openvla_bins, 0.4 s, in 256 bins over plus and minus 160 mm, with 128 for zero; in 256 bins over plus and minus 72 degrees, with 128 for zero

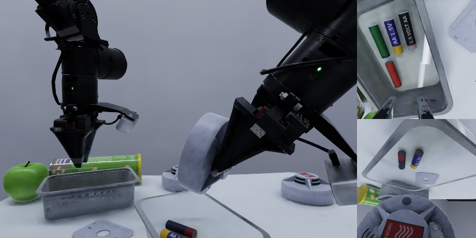R 57 45 262, -56 71 44, -49 14 -86, 44. L -178 70 414, -5 99 16, 4 16 -99, 20. Camera 183, -2 -100 -4

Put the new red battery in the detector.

123 129 124 100 134 93 0 114 144 142 133 112 127 57
